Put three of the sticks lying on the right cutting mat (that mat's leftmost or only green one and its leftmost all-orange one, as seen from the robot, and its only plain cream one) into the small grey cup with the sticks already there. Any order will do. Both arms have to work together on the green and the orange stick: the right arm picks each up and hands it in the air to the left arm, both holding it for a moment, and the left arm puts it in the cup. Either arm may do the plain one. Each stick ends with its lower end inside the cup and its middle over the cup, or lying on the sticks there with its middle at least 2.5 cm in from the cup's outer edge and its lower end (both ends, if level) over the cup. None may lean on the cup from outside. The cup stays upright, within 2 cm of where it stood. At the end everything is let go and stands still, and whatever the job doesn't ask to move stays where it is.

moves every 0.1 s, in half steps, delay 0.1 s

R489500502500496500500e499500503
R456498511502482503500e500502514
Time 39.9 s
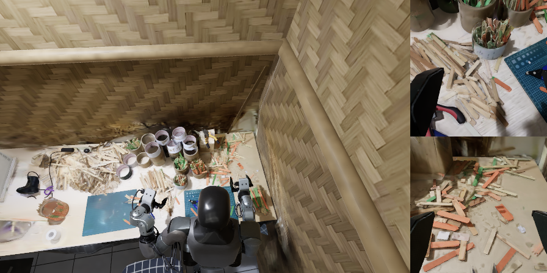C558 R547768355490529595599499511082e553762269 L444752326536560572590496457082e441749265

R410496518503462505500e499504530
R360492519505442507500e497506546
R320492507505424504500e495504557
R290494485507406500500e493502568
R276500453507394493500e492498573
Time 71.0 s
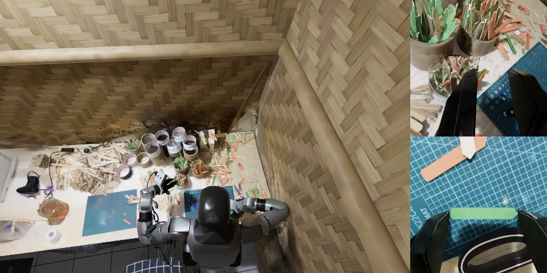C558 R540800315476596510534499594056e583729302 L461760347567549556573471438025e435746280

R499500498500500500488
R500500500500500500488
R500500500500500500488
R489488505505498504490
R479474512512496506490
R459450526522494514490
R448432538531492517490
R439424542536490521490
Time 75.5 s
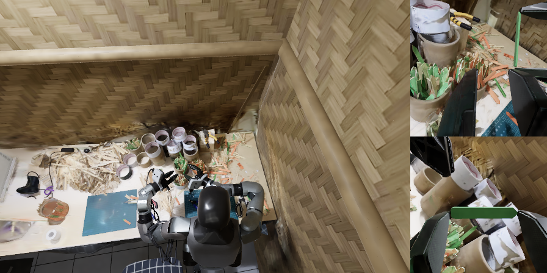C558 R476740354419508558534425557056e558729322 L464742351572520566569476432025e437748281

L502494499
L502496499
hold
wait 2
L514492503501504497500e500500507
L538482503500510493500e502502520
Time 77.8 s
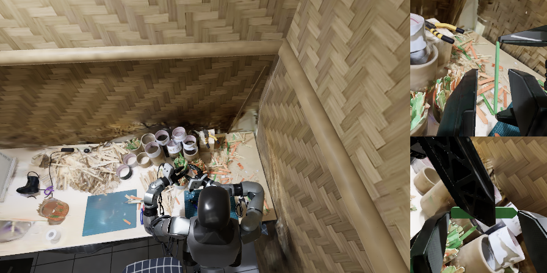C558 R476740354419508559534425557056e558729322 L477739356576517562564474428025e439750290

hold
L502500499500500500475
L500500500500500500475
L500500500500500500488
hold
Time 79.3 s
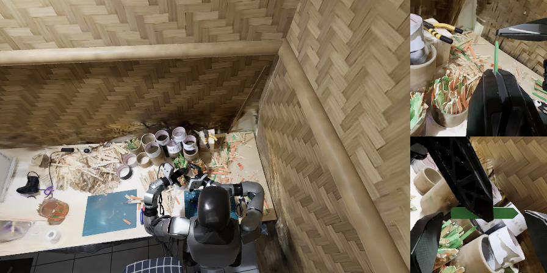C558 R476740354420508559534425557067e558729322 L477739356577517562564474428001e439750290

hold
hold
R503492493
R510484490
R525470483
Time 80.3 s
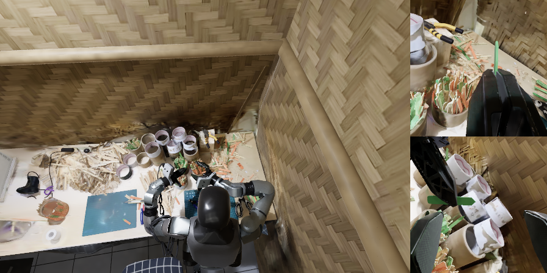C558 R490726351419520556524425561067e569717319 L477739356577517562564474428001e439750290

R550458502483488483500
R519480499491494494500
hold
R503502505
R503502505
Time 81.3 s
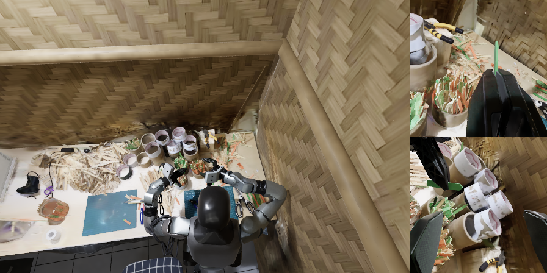C558 R496721350418529549514427567067e576709314 L477740356577517562564474428001e439750290

hold
L499504506e500500500
L493518517501500504500e497496502
L483542529500500514500e492490503
L476570536501504526500e489486502
L473600528499510537500e487484502
L470620513495518545500e488482501
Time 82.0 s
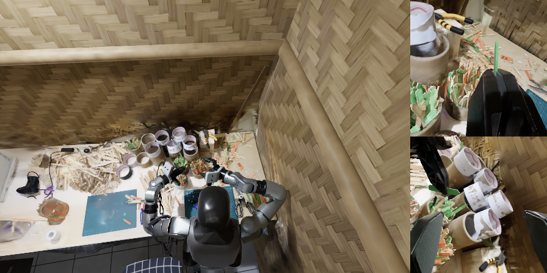C558 R496721350418529549515427567067e576709314 L473750361575527561566482427001e438748290

L471626493491524550500e488484501
L473612482490526546500e491486501
L481580479492520535500e494492499
L491542487495512518500e497496499
L498514494500504507500
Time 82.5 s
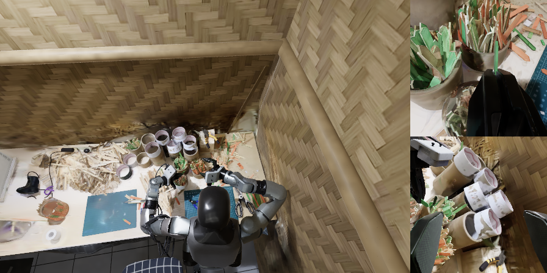C558 R496721350418529549515427567067e576709314 L468771359572551547557494418001e436746290

hold
hold
L500494500
L500496500
L498496501
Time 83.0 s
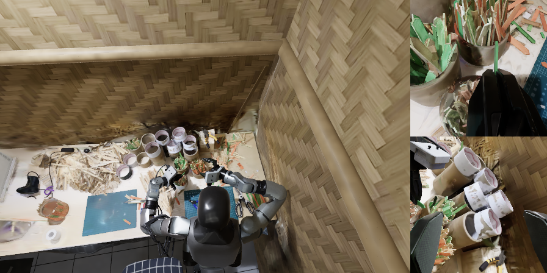C558 R496721350418529549515428567067e576709314 L468771358572551547557495418001e436746290

hold
hold
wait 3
L497524502495502506500e501500509
L488574508484502526500e508502526
L477620509475506544500e514504541
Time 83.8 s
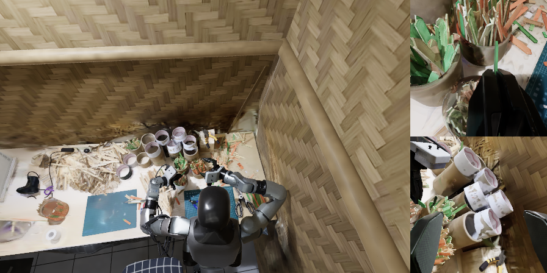C558 R496721350418529549515428567067e576709314 L468774360570555546557496418001e436746292

L474618501476506546500e513502537
L482578491483504529500e508502519
L493536490491502511500
L499510498
L500504500
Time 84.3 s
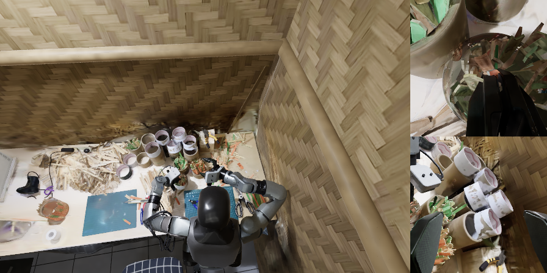C558 R496721350418529549515428567067e576709314 L464788359558572537555498416001e438746296

hold
hold
hold
hold
hold
L500500500500500500518
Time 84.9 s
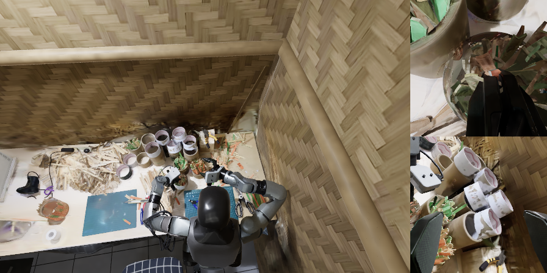C558 R496721350418529549515428567067e576709314 L464788360558573537555498416001e438746297

L500500500500500500518
L500500500500500500512
hold
hold
hold
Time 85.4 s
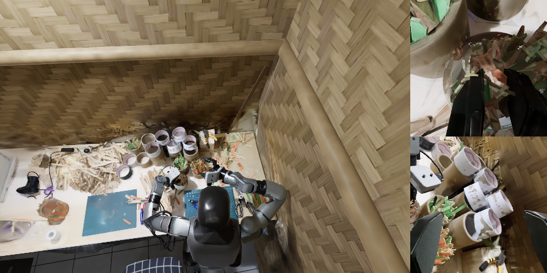C558 R496721350418529549515428567067e576709314 L464788360558573537555498416017e438745297

hold
L500492500
L500484500
L500464500
L500448500
L522442492507502503500
L542442483511504509500
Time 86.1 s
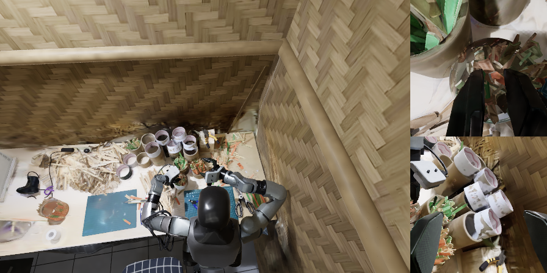C558 R496721350418529549515428567067e576709314 L465782359557573537554499416017e436744296

L558444475516504513526
L561446472516504513526
L540466480510502508515
L516484491503500505500
L502494499
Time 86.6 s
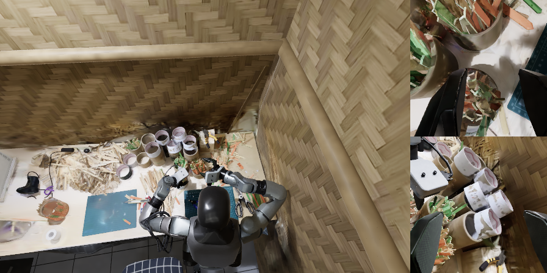C558 R496721350418529549515428567067e576709314 L474773355553574542552511415043e435742295

hold
hold
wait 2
L504508495498502501500e502504499
L519526485494508502500e508514502
L540552467486518505500e518528505
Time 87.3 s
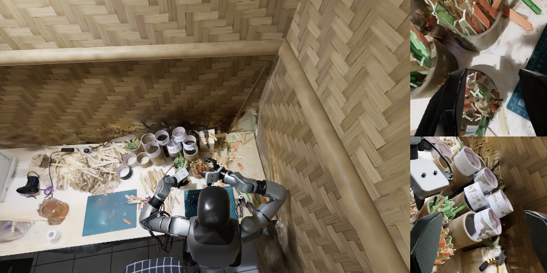C558 R496721350418529549515428567067e576709314 L475774355553574541551511415043e436744296

L566574447480528506500e528540510
L585582429478538510500e540548512
L602582415478546510500e549550515
L612572405482554513500e556550515
L615558399486558512500e562546516
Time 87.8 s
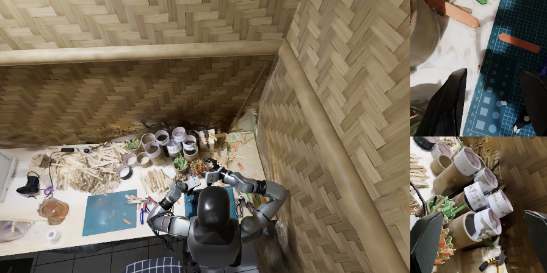C558 R496721350418529549515428567067e576709314 L497790338558581511521498402043e446753298

L612542398492558510500e562542513
L601526403500554507500e560534510
L587512415503548505500e553526507
L569502431505540504500e543518506
L546498454506528501500e529512504
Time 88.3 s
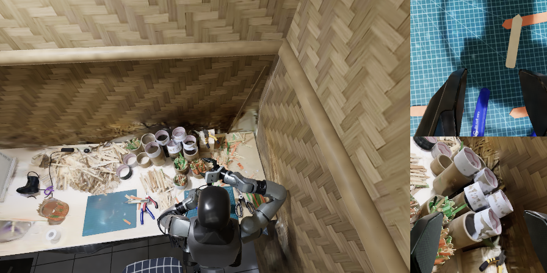C558 R496721350418529549515428567067e576709314 L516794322555583492489497401043e455760300

L521500474503516501500e514506500
L510500486502508499500
L508498490
L508498490
L509498492
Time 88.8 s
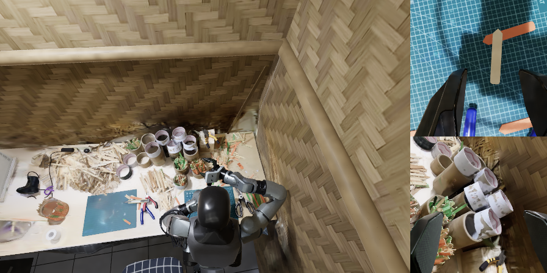C558 R496721350418529549515428567067e576709314 L517794320554584490484499401043e458761300

L509498492
L505498494
L504500495
hold
hold
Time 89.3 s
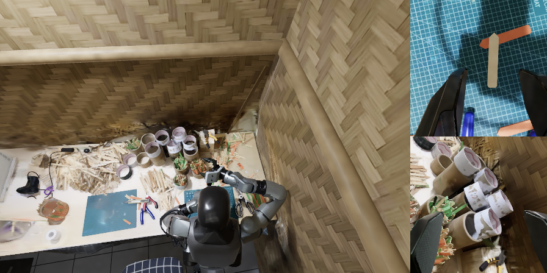C558 R496721350418529549515428567067e576709314 L518794319554583489482499402043e458761300

hold
hold
L500502500500500500477
L500504500500500500477
L502508499500500500486
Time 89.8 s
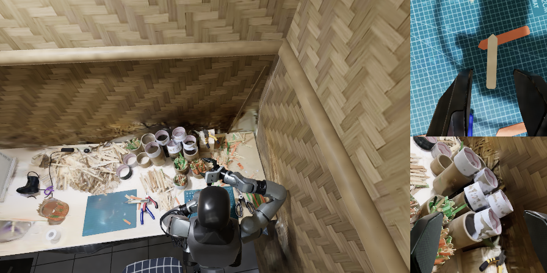C558 R496721350418529549515428567067e576709314 L519794319555583489482499402022e458761300

L500510500
L500508500
L500508500
L499508498
L501508497
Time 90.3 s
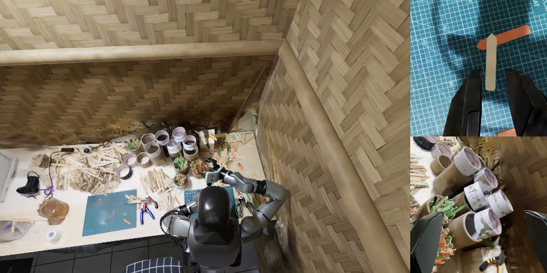C558 R496721350418529549515428567067e576709314 L519796318555583489482499402020e458761299

L501508497498502501500
L500508500
L500508500
L502508499
L502508499
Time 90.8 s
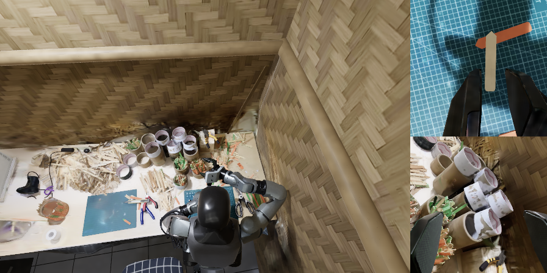C558 R496721350418529549515428567067e576709314 L519797318554583488481499402020e458761299

L502508496
L501506497
L501508497
L501508497
L501508497
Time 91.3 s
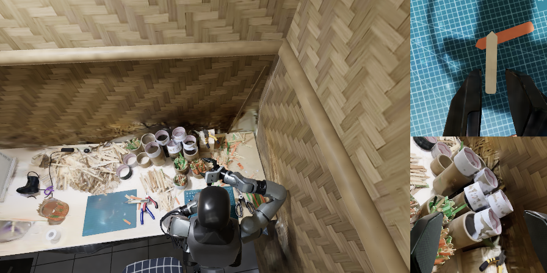C558 R496721350418529549515428567067e576709314 L519798318554583488481499402020e459762298

L501508497
L499508498
L501508497
L501508497
L499506498
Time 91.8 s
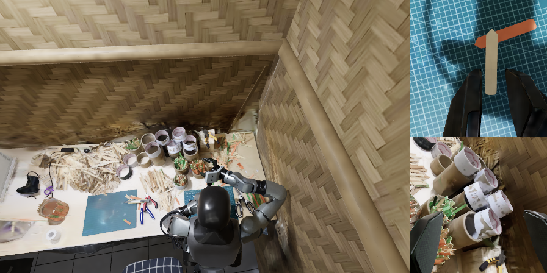C558 R496721350418529549515428567067e576709314 L519800318554583488481499402020e459762298

L499506498
L500506500
L500506500
L499506498
L499506498
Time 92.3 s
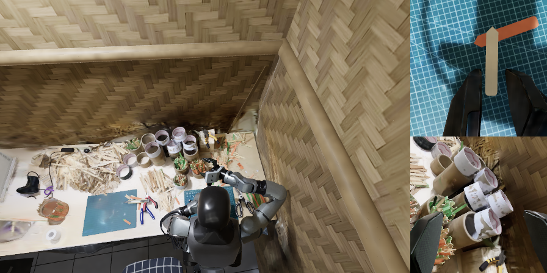C558 R496721350418529549515428567067e576709314 L519801318554583488480499402020e459762298

L499508498
L499510498
L500500500500500500500
L500500500
hold
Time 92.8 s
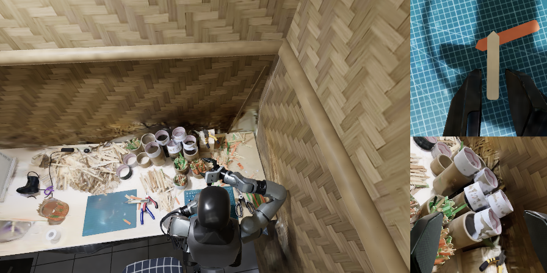C558 R496721350418529549515428567067e576709314 L520801318555583488480500402020e459762297

hold
hold
hold
L500502500
L500502500500500500480
L500502500500500500480
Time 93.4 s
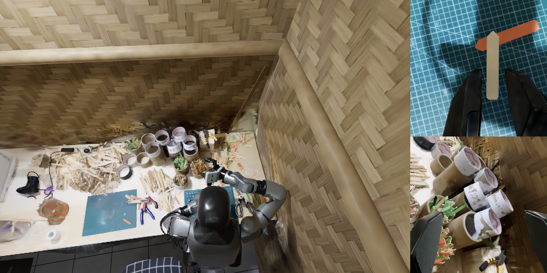C558 R496721350418529549515428567067e576709314 L520801318555583488480499402008e459762298

L498502501500500500492
L498502501500500500492
L498502501500500500492
L487490509503496498492
L475478517505494497492
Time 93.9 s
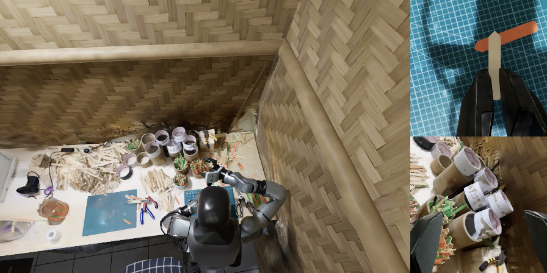C558 R496721350418529549515428567067e576709314 L519801318555583488480500402008e457761297

L456454531512488492492
L448436541517486486492
L438426548520484484492
L442420553522486482492
L438420555522486482492
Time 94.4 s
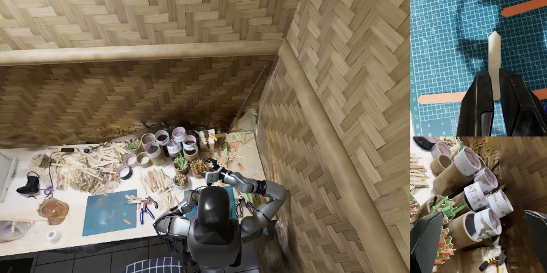C558 R496721350418529549515428567067e576709314 L506790327560580504492511401008e448758293

L437422553523484484492
L433422554523484484492
L432422557523484484492
L429424556523484484492
L427426556523484487492
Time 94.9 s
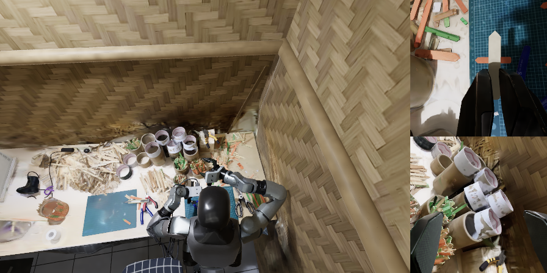C558 R496721350418529549515428567067e576709314 L491774339568569525508527404008e441753287

L424428555523484487492
L422428556521482488492
L421432555521482488492
L420430553521482488492
L446452535514488493492
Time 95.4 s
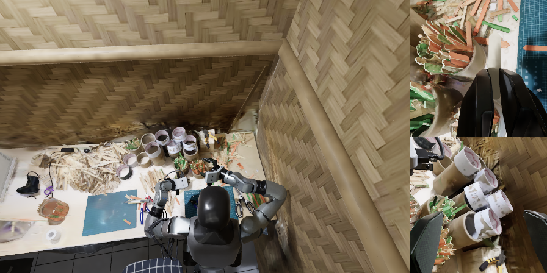C558 R496721350418529549515428567067e576709314 L477761350569559541522538410008e439751286

L471474515508494497492
L491492501
L496496501
L497498499
L497498499
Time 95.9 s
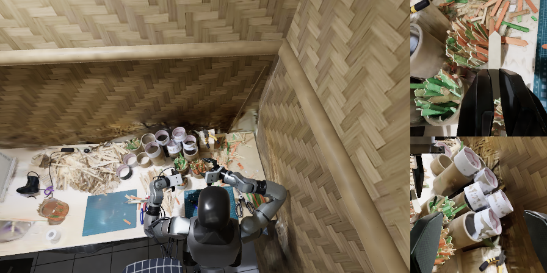C558 R496721350418529549515428567067e576709314 L473758352569556545525540412008e439750287

hold
hold
hold
hold
L495512506498498501492e501500502
L482542523493490507492e503504505
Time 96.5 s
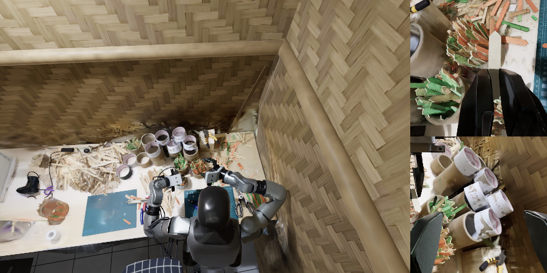C558 R496721350418529549515428567067e576709314 L473758352569556545525540412008e439751288

L465586537486480515492e508508509
L454624542481476525492e512512514
L451646531477478530492e515514514
L457638515478484532492e514512513
L471600503485492525492e510508508
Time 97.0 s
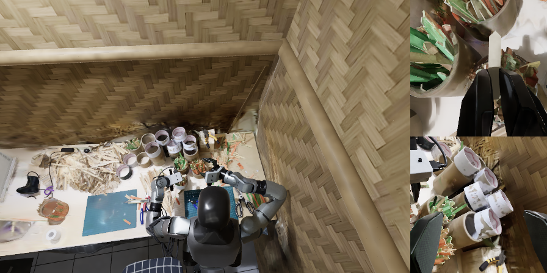C558 R496721350418529549515428567067e576709314 L463784358550574545532532411008e441752289

L487552499493498515492e505504504
L498518501499500506492
L502504503
L502500503
L502500503
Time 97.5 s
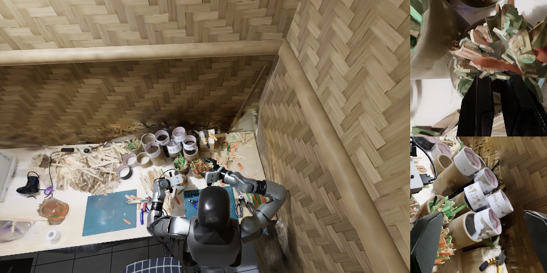C558 R496721350418529549515428567067e576709314 L462788358547577544531532410008e441753290

L502500503
hold
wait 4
L500500500500500500514
L500500500500500500510
L500500500500500500507
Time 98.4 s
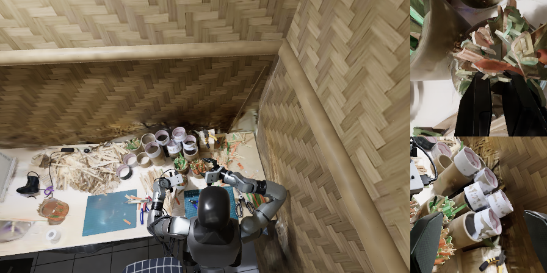C558 R496721350418529549515428567067e576709314 L462788358547577544531532411018e441753290

hold
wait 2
L500490500
L500484500
L500464500
L498448501
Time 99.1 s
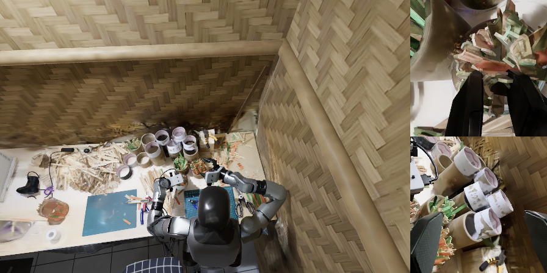C558 R496721350418529549515428567067e576709314 L462787358546577543531532410018e440752289

L476434483504498502500
L451426464508496504500
L431422450511496505500
L428416452515496504500
L455440473513498501500
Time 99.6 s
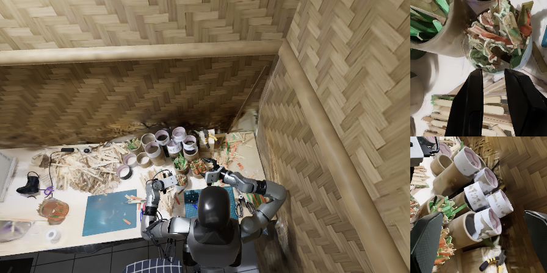C558 R496721350418529549515428567067e576709314 L452773350543577547532535412018e436748283

L480464492510498500500
L496484501
L499494498
hold
hold
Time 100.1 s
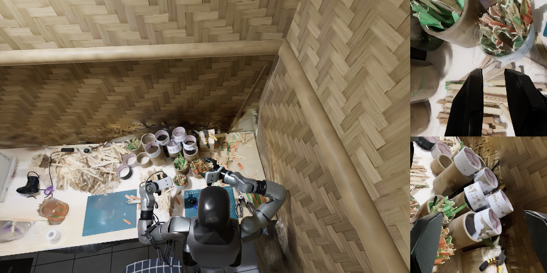C558 R496721350418529549515428567067e576709314 L449769349542575551532540414018e435746280

hold
hold
hold
hold
hold
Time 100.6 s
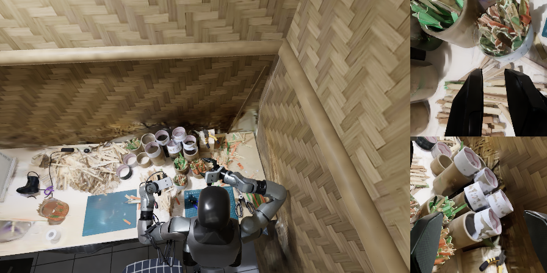C558 R496721350418529549515428567067e576709314 L449769349542575550533539414018e435746279

hold
hold
hold
hold
hold
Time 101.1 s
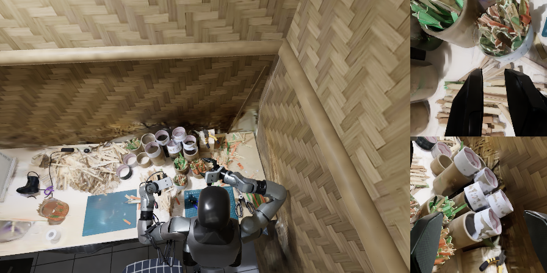C558 R496721350418529549515428567067e576709314 L449769349542575550533539414018e435746279

hold
hold
hold
hold
hold
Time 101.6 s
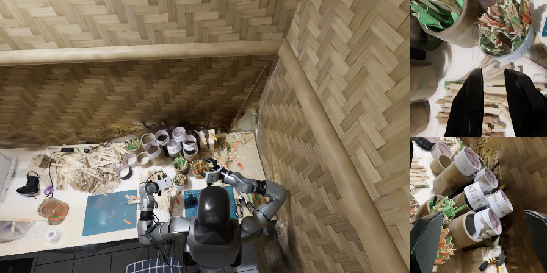C558 R496721350418529549515428567067e576709314 L449769349542575550533539414018e435746279

done
